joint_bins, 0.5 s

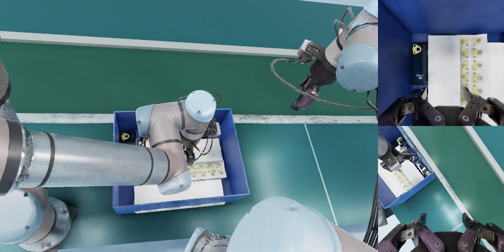R joints 75 -89 92 -93 -89 91, 519 -304 308, 1 0 -100, 97 -26 0, 87. L joints 30 -80 122 -132 -90 189, 349 -30 59, 0 0 -100, -92 -38 0, 87. Camera 22 -3 862, 47 -2 -88, 26 -95 16

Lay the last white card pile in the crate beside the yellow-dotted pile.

128 128 128 128 128 128 255 122 87 119 178 128 122 255
